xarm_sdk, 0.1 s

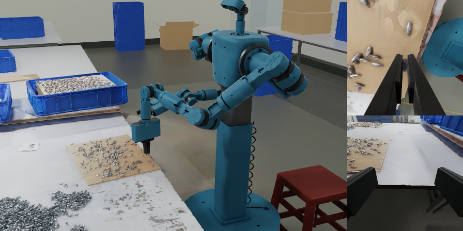R 384 -421 77, 93 0 -36, 1 -100 2, 72. L 471 -8 41, -1 -1 -100, -95 -30 1, 5. Camera 942 1677 861, -32 -88 -34, -94 34 0
right.set_servo_cartesian([384.5, -421.1, 77.5, 176.8, -68.8, 3.7])
right.set_gripper_position(850)
left.set_servo_cartesian([470.7, -7.8, 40.8, 179.6, -0.4, -72.2])
left.set_gripper_position(65)

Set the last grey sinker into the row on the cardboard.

right.set_servo_cartesian([384.6, -421.2, 77.7, 176.6, -68.8, 3.8])
left.set_servo_cartesian([471.6, -10.3, 32.6, 179.5, -0.4, -75.7])
left.set_gripper_position(0)
